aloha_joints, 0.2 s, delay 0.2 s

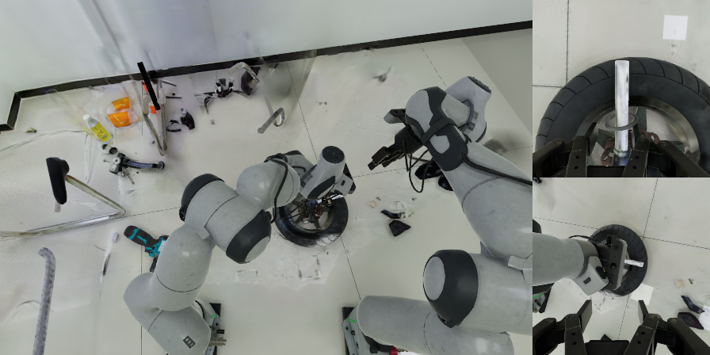R joints -8 -9 -4 -121 21 100 -43, 462 -298 349, -11 39 -91, 41 -82 -40, 64. L joints -38 34 -7 -107 4 144 28, 466 -162 70, 2 -7 -100, -96 -27 0, 48. Camera -34 52 1195, 46 1 -89, 3 -100 0
[-0.659, 0.587, -0.127, -1.868, 0.066, 2.506, 0.483, 0.54, -0.132, -0.153, -0.070, -2.117, 0.362, 1.738, -0.749, 0.73]

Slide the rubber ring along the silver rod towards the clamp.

[-0.652, 0.531, -0.136, -1.878, 0.057, 2.458, 0.488, 0.55, -0.131, -0.153, -0.070, -2.117, 0.362, 1.739, -0.748, 0.73]
